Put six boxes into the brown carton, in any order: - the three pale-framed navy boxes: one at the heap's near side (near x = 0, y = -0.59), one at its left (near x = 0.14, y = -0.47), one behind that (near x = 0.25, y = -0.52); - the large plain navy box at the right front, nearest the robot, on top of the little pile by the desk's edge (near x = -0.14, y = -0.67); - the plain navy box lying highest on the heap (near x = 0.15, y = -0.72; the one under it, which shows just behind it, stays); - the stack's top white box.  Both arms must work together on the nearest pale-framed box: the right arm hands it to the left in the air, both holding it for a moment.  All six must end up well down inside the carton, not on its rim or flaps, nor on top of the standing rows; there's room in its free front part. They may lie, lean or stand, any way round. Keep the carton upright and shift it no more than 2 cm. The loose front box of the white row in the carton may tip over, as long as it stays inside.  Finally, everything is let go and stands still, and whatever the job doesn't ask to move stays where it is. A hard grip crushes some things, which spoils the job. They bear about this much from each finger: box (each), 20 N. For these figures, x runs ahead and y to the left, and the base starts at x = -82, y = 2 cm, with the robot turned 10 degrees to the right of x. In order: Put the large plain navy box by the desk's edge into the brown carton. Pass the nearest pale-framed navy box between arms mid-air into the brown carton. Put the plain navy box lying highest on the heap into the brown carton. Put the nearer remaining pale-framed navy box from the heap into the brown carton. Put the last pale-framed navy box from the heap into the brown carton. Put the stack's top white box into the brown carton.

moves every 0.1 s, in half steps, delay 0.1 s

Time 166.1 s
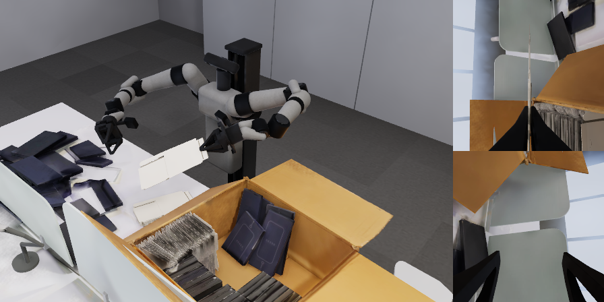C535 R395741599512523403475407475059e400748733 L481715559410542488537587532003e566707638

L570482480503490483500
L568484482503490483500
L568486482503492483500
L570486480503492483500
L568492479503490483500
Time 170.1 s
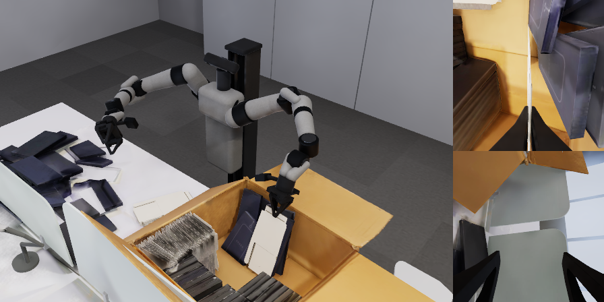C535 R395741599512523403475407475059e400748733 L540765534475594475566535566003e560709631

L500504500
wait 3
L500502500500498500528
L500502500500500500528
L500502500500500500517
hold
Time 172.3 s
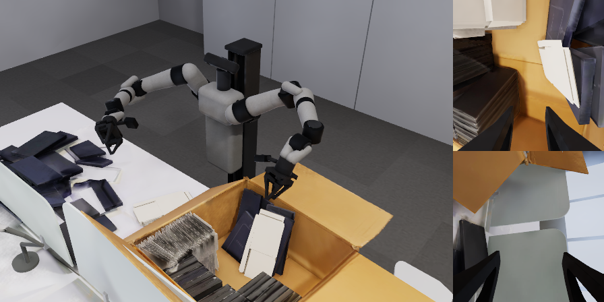C535 R395741599512523403475407475059e400748733 L534748539461588474564547561030e561706635

L440458516494514525500
L440456516494514525500
L439454514495514527500
L462472509497510517500
L486492505500504506500
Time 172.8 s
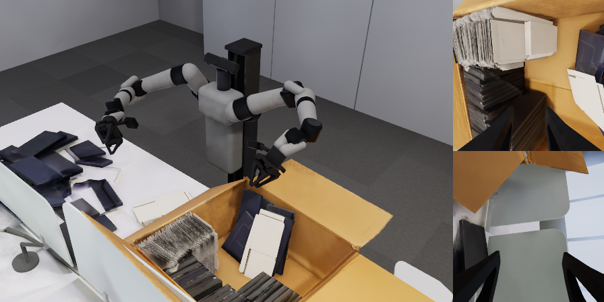C535 R395741599512523403475407475059e400748733 L521738542442577476559561552030e563706636

L497498503
L496498501
hold
hold
hold
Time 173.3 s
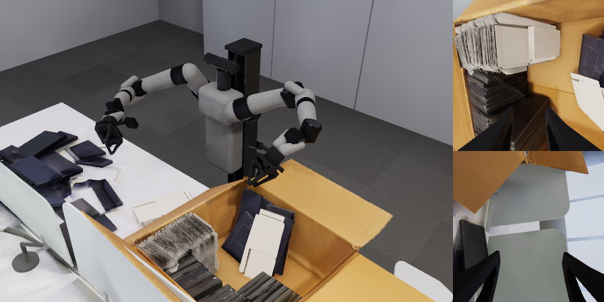C535 R395741599512523403475407475059e400748733 L520738542440577476559562551030e563707636

hold
hold
hold
hold
hold
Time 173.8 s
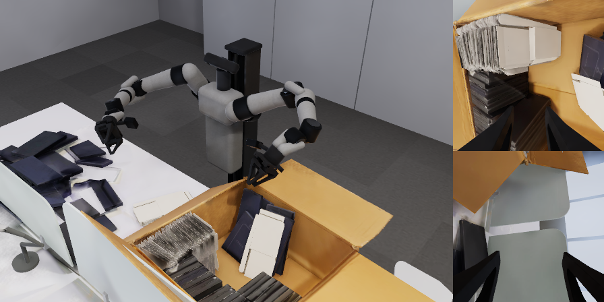C535 R395741599512523403475407475059e400748733 L520738542440576476559562551030e563707636

hold
hold
hold
hold
hold
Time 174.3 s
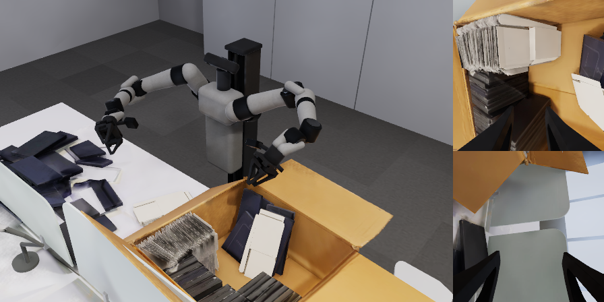C535 R395741599512523403475407475059e400748733 L520738542440576476559562551030e563707636

done
